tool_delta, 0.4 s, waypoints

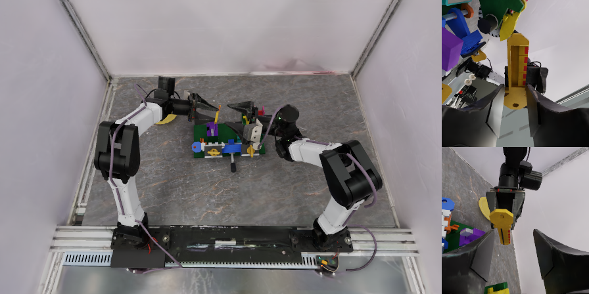R 5 729 518, -98 -7 16, 15 -83 53, 60. L -48 767 554, 96 28 6, 20 -81 55, 31. Camera 962, -3 88 48, 100 3 0

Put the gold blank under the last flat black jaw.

R500500500500500500499 L494519493495496502469
